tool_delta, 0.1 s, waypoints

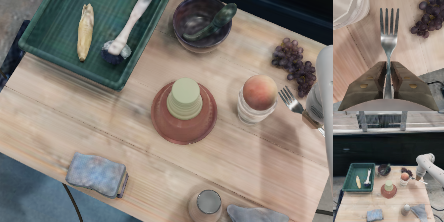R 327 1028 324, 0 100 0, 73 0 68, 7. Camera 1101, 0 95 32, 100 0 0

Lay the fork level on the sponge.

R500501498501499500493
